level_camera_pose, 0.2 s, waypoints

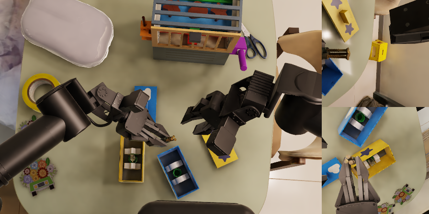R 78 923 168, -57 81 -13, -73 -42 54, 34. L 2 1006 140, 78 46 -43, -35 -25 -90, 16. Camera 1168, 0 97 22, 100 0 0
R520731292443581487427458554034 L501751285578546457465475410016

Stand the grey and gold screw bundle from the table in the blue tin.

R519731291447583484423460549034 L504750288579542455462477411000
